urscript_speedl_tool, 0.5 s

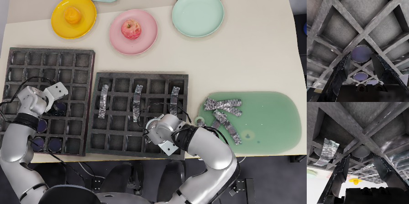R -126 822 111, -19 95 23, -77 0 -64, 56. L -483 831 182, -1 100 0, 66 1 -75, 47. Camera 867, -15 96 22, 99 16 0

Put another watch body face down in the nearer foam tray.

speedl(in_tool([-0.017, 0.003, -0.050, -0.47, -0.17, 0.26]), a=5) # right
rq_move(53) # right
speedl(in_tool([0.025, 0.034, -0.055, -0.35, 0.40, 0.26]), a=5) # left
rq_move(140) # left
